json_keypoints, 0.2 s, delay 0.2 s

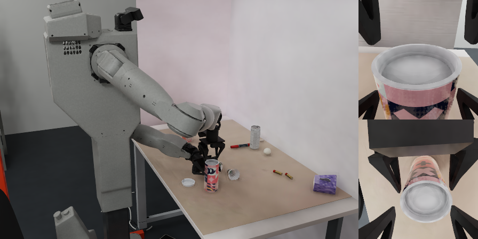R 416 -288 173, -2 0 -100, 100 3 -2, 64. L 420 -288 97, 8 -100 -6, -100 -8 -1, 89. Camera -334 -1689 941, 36 87 -34, 92 -39 0
{"right": {"points": [418.4, -288.5, 292.5, 374.3, -289.2, 173.3, 457.9, -286.8, 171.8]}, "left": {"points": [410.4, -168.9, 103.7, 365.3, -292.5, 96.5, 473.9, -284.1, 97.2]}}

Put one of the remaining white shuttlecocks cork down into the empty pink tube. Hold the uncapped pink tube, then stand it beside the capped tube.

{"right": {"points": [423.8, -273.9, 310.8, 378.8, -285.7, 190.2, 472.2, -262.4, 191.5]}, "left": {"points": [408.6, -113.0, 115.7, 364.7, -237.3, 108.1, 474.2, -227.4, 109.0]}}
